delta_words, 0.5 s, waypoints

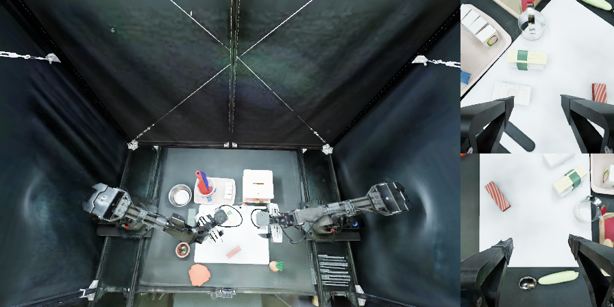R 144 953 117, -57 82 -4, 0 5 100, 62. L -42 993 122, 40 87 27, 60 -3 -80, 51. Camera 1127, 1 90 44, 100 -2 0

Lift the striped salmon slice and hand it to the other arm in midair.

R right 4 up 28 near 28 tipaway 2 ccw 11 tipleft 1 L right 50 down 40 near 110 tipaway 8 cw 2 tipright 9 close 1
